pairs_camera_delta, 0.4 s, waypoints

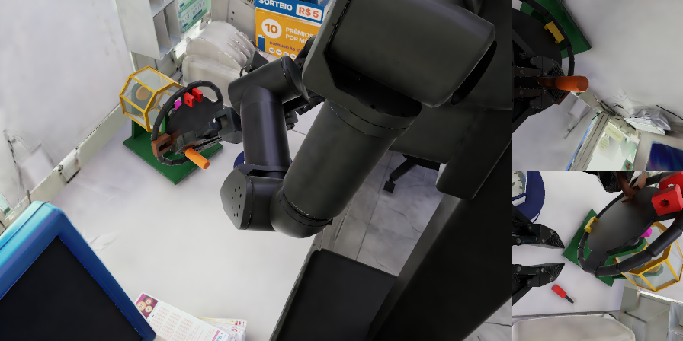R -51 -103 1090, -69 37 62, 15 -76 63, 26. L -166 -51 956, -87 31 38, -43 -13 -89, 14. Camera 847, 0 -64 -77

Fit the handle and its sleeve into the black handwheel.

R: position x=+0 y=+0 z=+0 grip=-1 | L: position x=-6 y=+4 z=-5 rotation rx=-0.1 ry=-0.2 rz=+0.1 grip=-14
